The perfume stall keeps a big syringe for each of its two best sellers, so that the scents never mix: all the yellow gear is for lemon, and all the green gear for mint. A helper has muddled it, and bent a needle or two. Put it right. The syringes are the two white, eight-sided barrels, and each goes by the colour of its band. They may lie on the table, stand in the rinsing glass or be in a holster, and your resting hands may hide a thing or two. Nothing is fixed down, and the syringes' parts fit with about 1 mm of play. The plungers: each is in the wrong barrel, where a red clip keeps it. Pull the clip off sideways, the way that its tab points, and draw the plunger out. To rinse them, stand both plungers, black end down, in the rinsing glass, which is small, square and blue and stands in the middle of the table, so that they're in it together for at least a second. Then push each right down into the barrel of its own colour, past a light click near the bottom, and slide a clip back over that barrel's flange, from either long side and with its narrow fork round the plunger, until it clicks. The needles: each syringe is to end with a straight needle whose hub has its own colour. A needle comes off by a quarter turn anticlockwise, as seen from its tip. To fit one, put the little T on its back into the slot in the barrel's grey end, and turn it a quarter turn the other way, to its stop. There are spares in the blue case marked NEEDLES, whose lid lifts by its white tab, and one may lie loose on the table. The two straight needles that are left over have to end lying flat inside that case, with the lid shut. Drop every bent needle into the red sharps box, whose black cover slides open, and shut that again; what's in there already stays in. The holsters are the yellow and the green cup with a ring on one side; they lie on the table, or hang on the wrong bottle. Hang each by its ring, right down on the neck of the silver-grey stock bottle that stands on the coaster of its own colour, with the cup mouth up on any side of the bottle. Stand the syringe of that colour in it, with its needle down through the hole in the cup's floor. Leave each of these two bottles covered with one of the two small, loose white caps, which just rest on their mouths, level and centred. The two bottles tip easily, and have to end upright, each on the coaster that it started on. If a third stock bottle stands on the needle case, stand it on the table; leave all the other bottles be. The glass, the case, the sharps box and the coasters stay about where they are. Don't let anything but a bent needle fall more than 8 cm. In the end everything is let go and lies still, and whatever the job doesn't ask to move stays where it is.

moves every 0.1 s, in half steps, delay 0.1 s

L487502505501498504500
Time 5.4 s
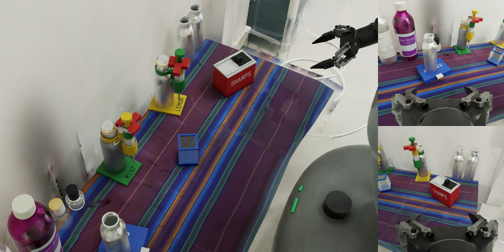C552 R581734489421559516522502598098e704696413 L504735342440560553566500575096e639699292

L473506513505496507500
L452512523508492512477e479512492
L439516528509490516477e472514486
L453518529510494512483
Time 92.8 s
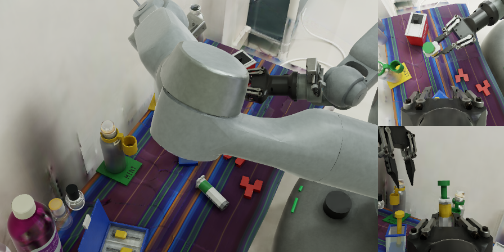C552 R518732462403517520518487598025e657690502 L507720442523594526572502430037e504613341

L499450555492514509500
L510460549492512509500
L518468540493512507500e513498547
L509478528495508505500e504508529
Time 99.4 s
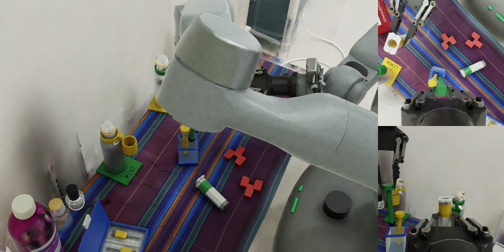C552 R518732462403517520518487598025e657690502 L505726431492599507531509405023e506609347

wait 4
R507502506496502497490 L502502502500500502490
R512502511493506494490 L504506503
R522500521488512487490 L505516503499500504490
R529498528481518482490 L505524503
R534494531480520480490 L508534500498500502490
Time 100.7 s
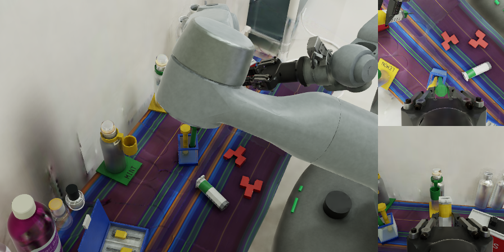C552 R530736472418547533538503592025e660684504 L505737432489599506531509405023e505614352

R532498531480522480490e507500497 L502546498
R532506525477522481490 L500530500
R532508523479522482490 L500522498
R532514521480522480490 L500510500500500502514
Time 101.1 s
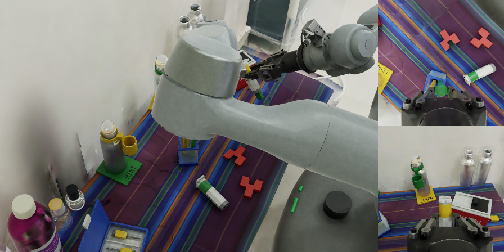C552 R538739478433565535554509584025e661683504 L506745432489599506531509405023e503621353

R531516519480522480490 L500504500500500502512
R526520513480522480490 L500490500500500500511
R525526509480522480490 L502480498
R522530502478522479490 L505460497e500488482
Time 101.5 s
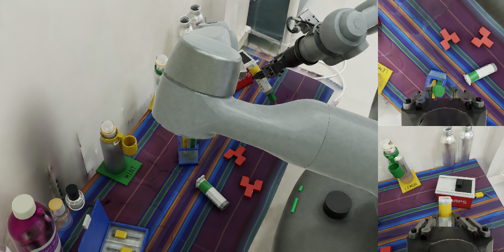C552 R546744480451581533568511573025e658685504 L505745432489599506531509405034e503621353

R522534500478524479490 L509448496e501482476
R515536495480524480490 L504464499
R511538486478524477490e449504510 L504488501
R507540477476522479490e433472527 L503500496
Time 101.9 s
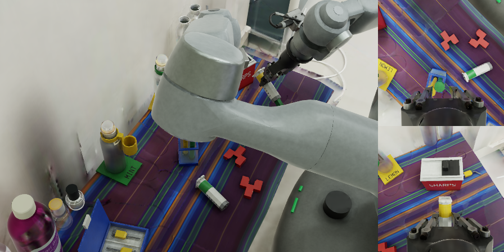C552 R551752479471592526581509559025e652688504 L506738432489599506531509405035e503618350

R510544480478522477490 L503500496
R516552481480520476490
R509548477482518478490e447488512
R505530485489512485490e461482512
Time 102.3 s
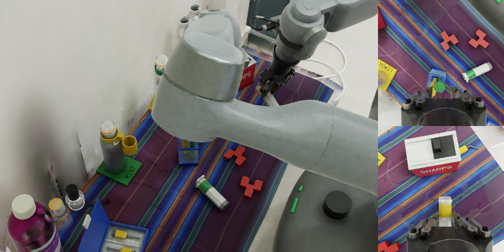C552 R553760475489598513590504544025e642685508 L506738432489599506531509405035e503618350

R501526494495506493490
R501530494497504495490
R502528492495504495490
R502522492495502495490e482482509
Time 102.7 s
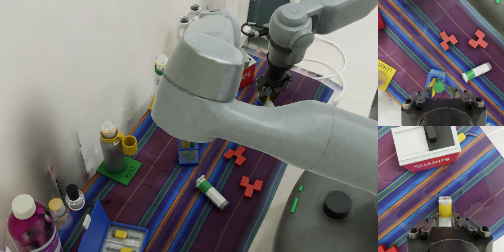C552 R554766473495599510592501539025e637683509 L506738431489599506531509405035e503618350

R501516494e481474513
R504514503
R506516499
R500512500
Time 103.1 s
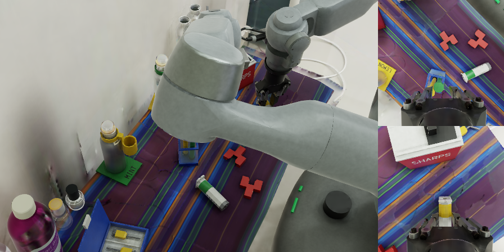C552 R554769472497600508592500539025e635681510 L506738431489599506531509405035e503618350

R500512498e489484506
R498512498e486482507
R504512503
R504508501
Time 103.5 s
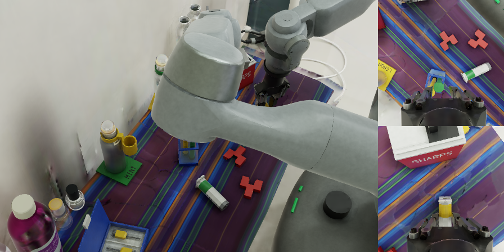C552 R554771472497600508592500539025e633679511 L506738431489599506531509405035e503618350

hold
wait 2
R500500500500502500514
R500500500500502500513
R500500500500500500511
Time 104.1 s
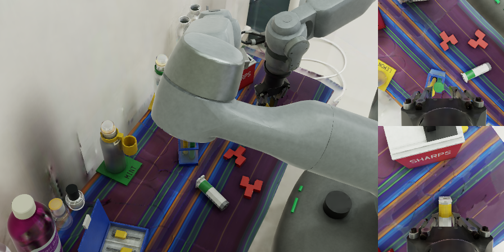C552 R554771472497600508592500538029e633679511 L506738431489599506531509405035e503618350

hold
hold
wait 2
R500494498
R500488498
